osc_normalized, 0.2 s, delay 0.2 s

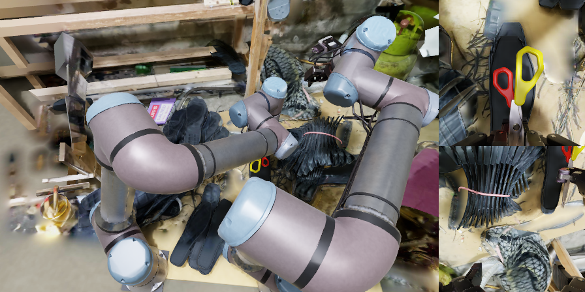R 568 -313 379, 42 0 -91, 0 100 0, 87. L 475 -153 114, -7 -3 -100, 5 100 -3, 17. Camera -90 -10 1001, 53 3 -85, 8 -100 2

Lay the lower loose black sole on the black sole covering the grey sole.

[-0.001, 0.002, -0.002, 0.000, 0.000, 0.000, -1.00, 0.000, 0.001, 0.002, 0.000, 0.000, 0.000, 1.00]
